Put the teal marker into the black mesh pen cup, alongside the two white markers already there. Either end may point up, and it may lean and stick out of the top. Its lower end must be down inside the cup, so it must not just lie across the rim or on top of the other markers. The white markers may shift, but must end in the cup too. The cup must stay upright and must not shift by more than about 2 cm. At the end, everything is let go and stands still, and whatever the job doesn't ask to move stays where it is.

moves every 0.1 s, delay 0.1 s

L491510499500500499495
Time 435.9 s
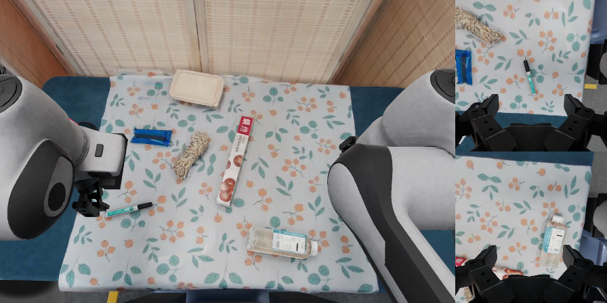C567 R567644291499600496502496400085e568557176 L441643290498600500500500400085e445558173

L482521498500499498495
L476529498501498495489
L477529499502498493493
L479527499502498491495
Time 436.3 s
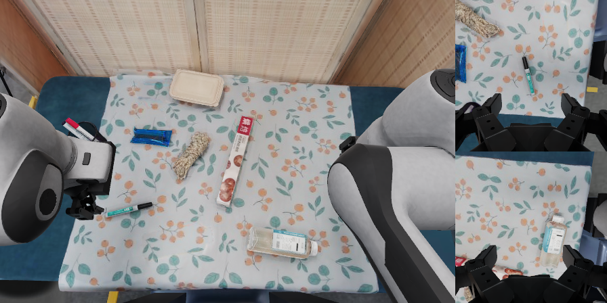C567 R567644291499600496502496400085e568557176 L433653289504600501503500400072e444557174

L487517499501498494500
L487518500500498494493
L486522500501498493493
L478531499501497491494
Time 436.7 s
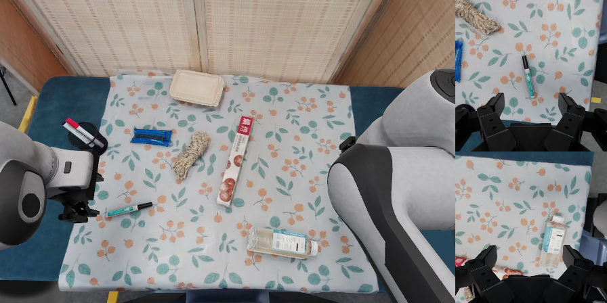C567 R567644291499600496502496400085e568557176 L428660289513599501506501400068e442555177

L486520500501498494500
L490517501501498494493
L488522501502497491493
L480534499502497489495
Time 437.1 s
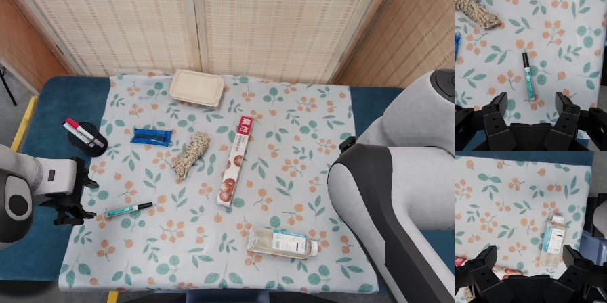C567 R567644291499600496502496400085e568557176 L422669288523597504510501400060e439553185

L488521501501498493500
L493517503501498492493
L492522502502496489493
L485532499502496488495
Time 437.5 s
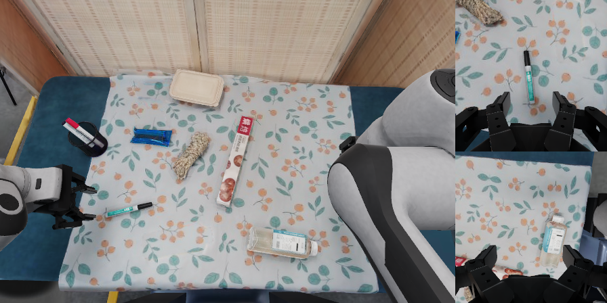C567 R567644291499600496502496400085e568557176 L417679288536593507514501401054e434551196

L490529502502497489494
L498520506502497489494
L496519503502497491500
L496515502501497493500
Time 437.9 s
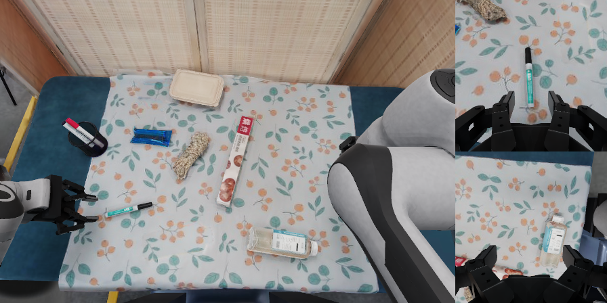C567 R567644291499600496502496400085e568557176 L414690287549586511520501402045e430551213

L499511502501498494500
L500509502501499495500
L501508502501499496500
L501507502501499497500
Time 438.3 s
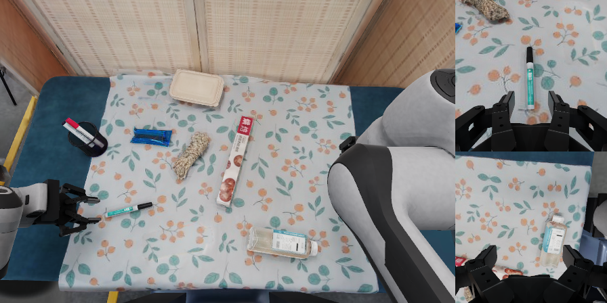C567 R567644291499600496502496400085e568557176 L413695288556582513523500403045e431552224

L500507502501499497500
L500507501500499497500
L500507501500499497500
L500504502
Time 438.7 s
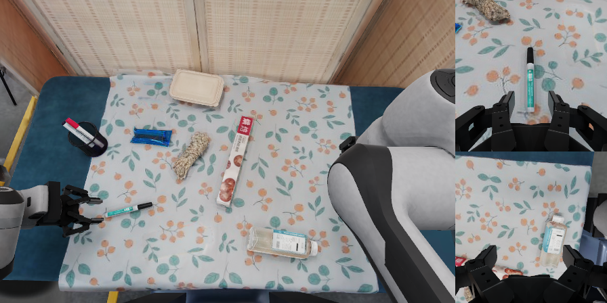C567 R567644291499600496502496400085e568557176 L414698288559579514524500403045e431553230

hold
hold
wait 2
L502510501
L504519501
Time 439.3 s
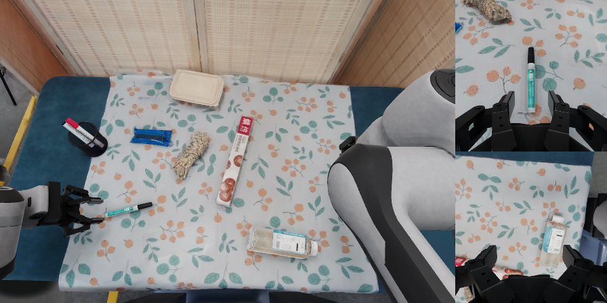C567 R567644291499600496502496400085e568557176 L414699288560579515524500403045e431554233

L503518501
L502513503500499501492
L502509503501499500492
L504513500500500500494
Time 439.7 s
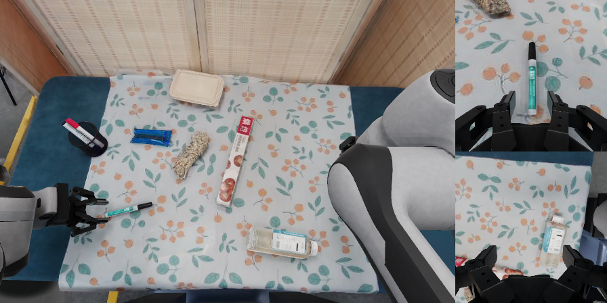C567 R567644291499600496502496400085e568557176 L416705289560579515525500403040e432557241

L503513500
L501508503
L501506501
L502507500
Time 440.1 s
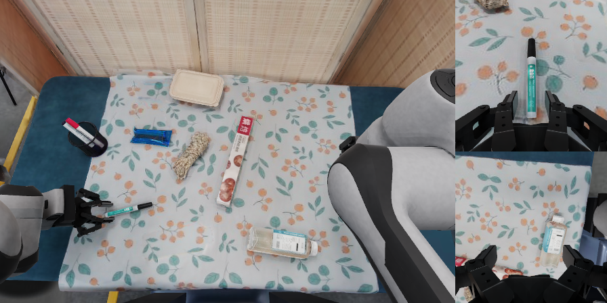C567 R567644291499600496502496400085e568557176 L417709289560579515525499403037e433559246

L502508501
L501507501
L500504501500500501463
L499501500501500500463
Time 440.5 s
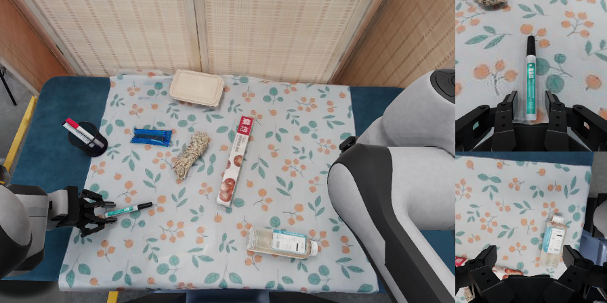C567 R567644291499600496502496400085e568557176 L418712289560579515525499403035e433560248

L499500500501500500466
L500500500500500500476
L500501500500500500485
L500501500499500500487
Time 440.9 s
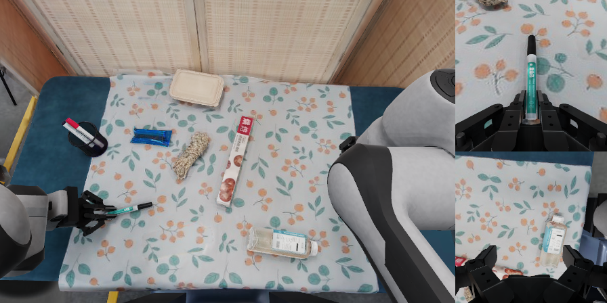C567 R567644291499600496502496400085e568557176 L418712289560579515525500403013e433560248

L500501499500500500487
L500501499500500501487
L499487500
L499474501
L497458506499501506490
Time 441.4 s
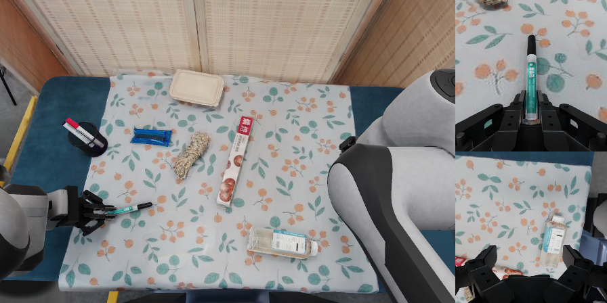C567 R567644291499600496502496400085e568557176 L417710290559579515525500403013e433559244

L494453508498501513490
L495457513497501518490
L495462512497502517490
L490468514496502518490
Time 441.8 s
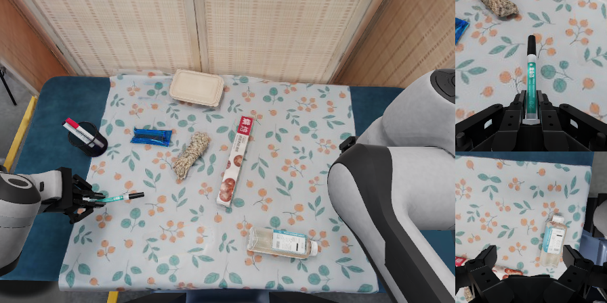C567 R567644291499600496502496400085e568557176 L415692295543589513523503403013e432551219

L489468518496502518490
L489469521497502518490
L487471520496501518490
L485473522496501518490
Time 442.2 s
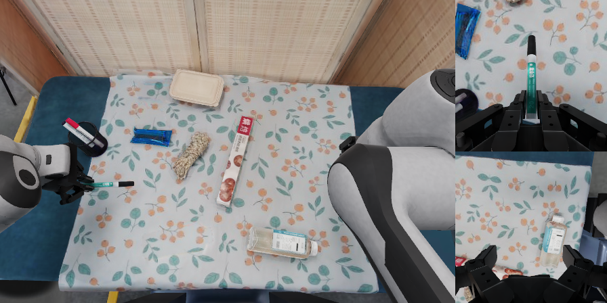C567 R567644291499600496502496400085e568557176 L411679303518598508518504402013e434550209

L486473524497502518490
L485476525497502519490
L483479525496501519490
L483480526496501519490
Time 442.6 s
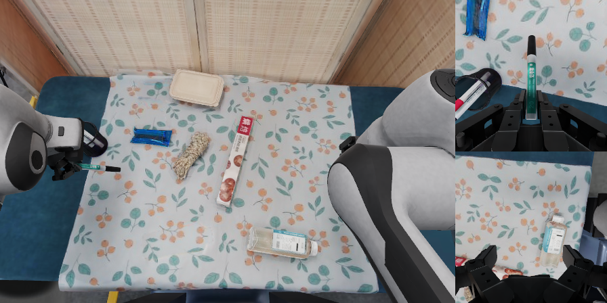C567 R567644291499600496502496400085e568557176 L405669314492600504514505401013e437550211

L483481526497501518490
L484483524497501519490
L484485524497501519490
L484487524497501519490
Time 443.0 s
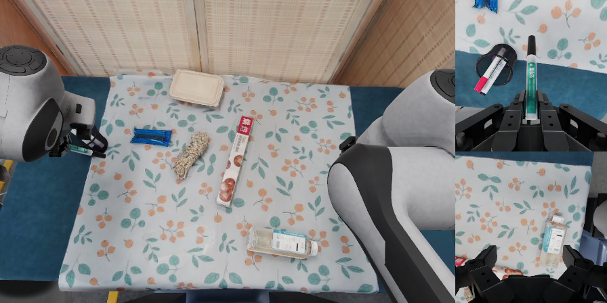C567 R567644291499600496502496400085e568557176 L399662325466594500509504401013e439550219

L485488523498501518490
L490493512499500511490
L492494511499500511490
L489494510498501513490
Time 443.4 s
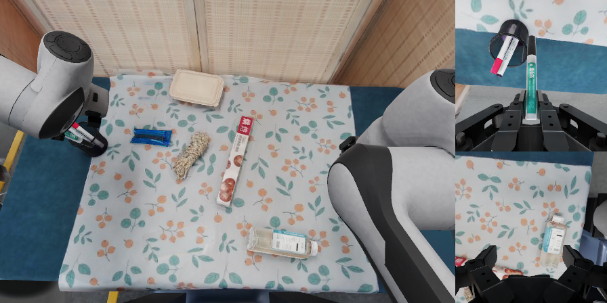C567 R567644291499600496502496400085e568557176 L395658333447585499507503400013e440552228

L492494513498501513490
L495497510498500511490
L491496507499500511490
L492496508499500511490
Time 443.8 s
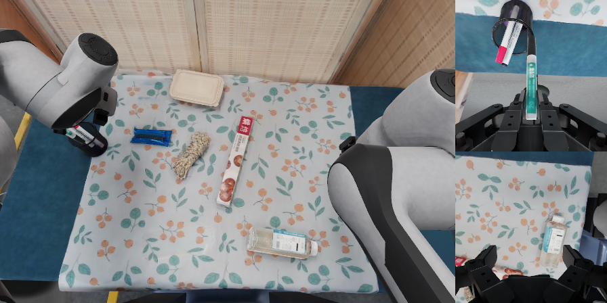C567 R567644291499600496502496400085e568557176 L393657337433575498504501400013e441553234

L496498506499500508490
L495498504500500507490
L494500504500501506490
L494503504499500507490
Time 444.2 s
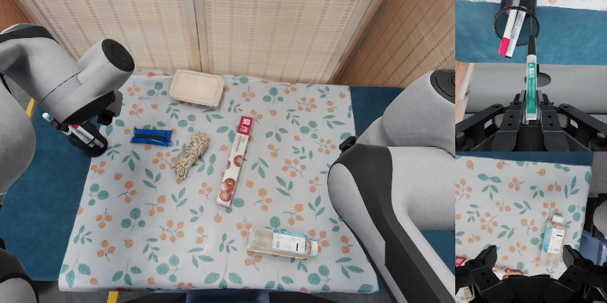C567 R567644291499600496502496400085e568557176 L391657340426567498503500400013e442555238

L496502504500500506490
L497499503500500504490
L497496500
L496496499
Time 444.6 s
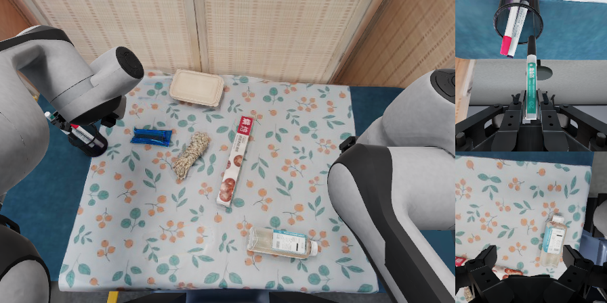C567 R567644291499600496502496400085e568557176 L391659341422562498502499400013e442556241

L498496499
L498497499
L498498499
hold
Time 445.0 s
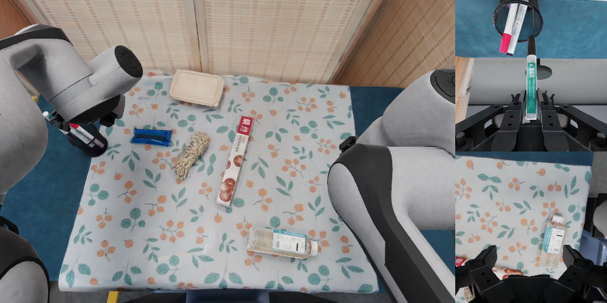C567 R567644291499600496502496400085e568557176 L390658341422562497503499400013e442556241

hold
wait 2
L500508501
L500517503
L500530503
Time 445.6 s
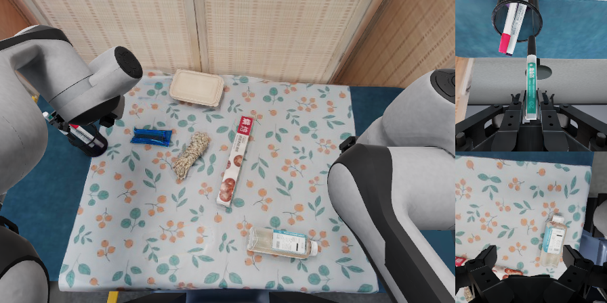C567 R567644291499600496502496400085e568557176 L390660341422562497503499400013e442557242

L500536503
L499529502
L499524502
L499520502
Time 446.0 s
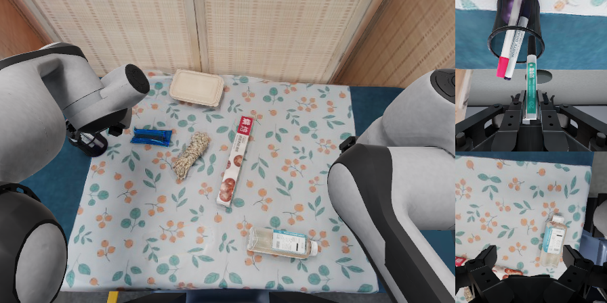C567 R567644291499600496502496400085e568557176 L390673341421562497503499400013e442560249

L500521502
L500517502
L499512502
L499507502
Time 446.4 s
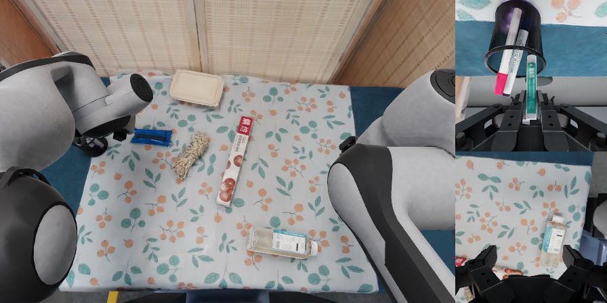C567 R567644291499600496502496400085e568557176 L390680341421562497503499400013e442563253

L500507502
L500507502
L500508502
L500509502
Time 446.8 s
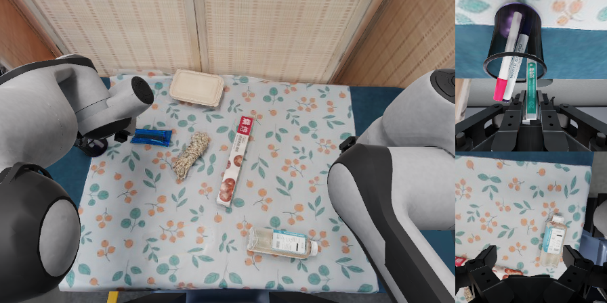C567 R567644291499600496502496400085e568557176 L390683341422562497503499400013e442564255

L499508502
L499507501
L499504501
L500501502
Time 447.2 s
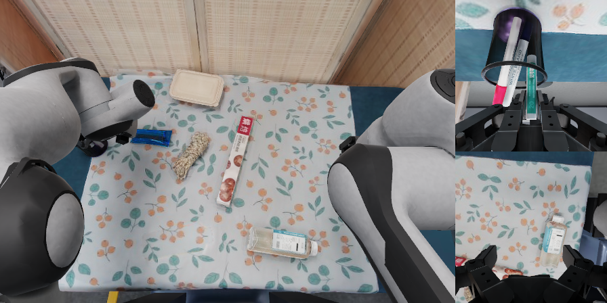C567 R567644291499600496502496400085e568557176 L390685341421562497503499400013e442565256

hold
hold
hold
hold
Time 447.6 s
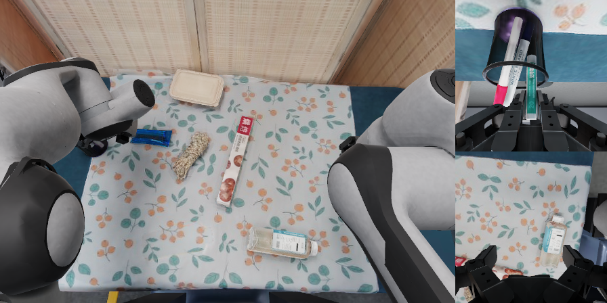C567 R567644291499600496502496400085e568557176 L390685342421562498503499400013e442565256

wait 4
L500501500500500500523
L500501500500500500523
L500501500500500500523
L500500500500500500514
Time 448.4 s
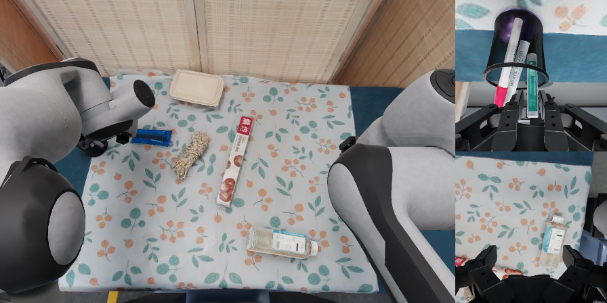C567 R567644291499600496502496400085e568557176 L390686342421562497503499400027e442565256

L505492500500500500505
L510484500
L519468499500500500518
L523459498500500500519
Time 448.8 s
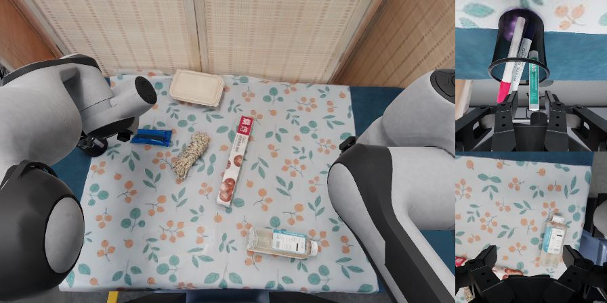C567 R567644291499600496502496400085e568557176 L393681343421562498502500400036e443563254

L523456497500499500540
L521458498499499500540
L512478498499500500532
L504494499499500500523
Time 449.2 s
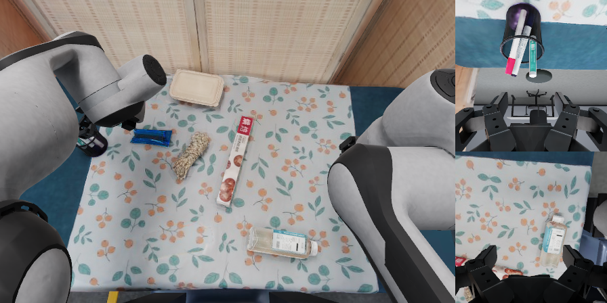C567 R567644291499600496502496400085e568557176 L402664343421562498503500400067e445558245

L498505497499500500514
L499502500500500500505
L500498501
hold
